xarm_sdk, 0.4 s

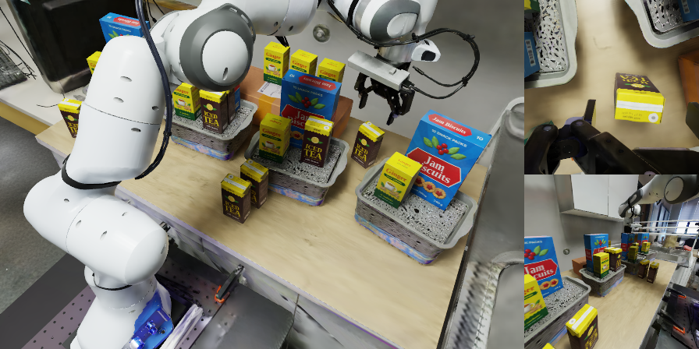R 654 -261 194, -6 1 -100, 29 96 -1, 85. Camera -161 -398 790, 59 34 -73, 52 -85 2
arm.set_servo_cartesian([654.2, -261.3, 194.3, -179.7, -3.4, 163.2])
arm.set_gripper_position(815)

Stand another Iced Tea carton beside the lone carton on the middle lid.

arm.set_servo_cartesian([685.5, -263.5, 165.2, -180.4, -3.9, 158.9])
arm.set_gripper_position(820)
